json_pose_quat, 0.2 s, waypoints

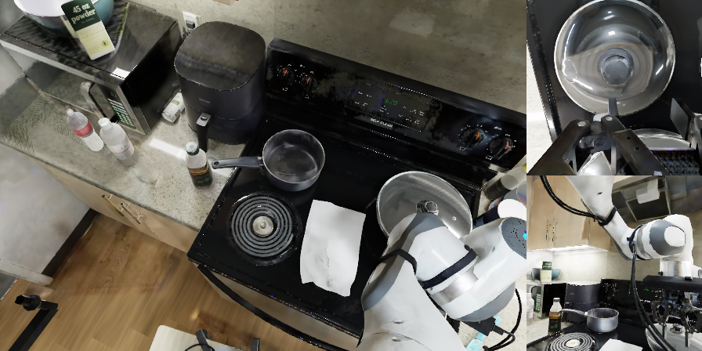R 388 -323 212, 0 0 -100, 26 96 0, 53. Camera 148 8 1036, 45 12 -89, 26 -97 0
{"arm": {"position": [0.388, -0.323, 0.212], "rotation": [0.002, -0.133, -0.991, 0.000], "gripper": 0.053}}

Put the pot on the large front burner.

{"arm": {"position": [0.455, -0.286, 0.225], "rotation": [0.000, -0.133, -0.991, 0.007]}}
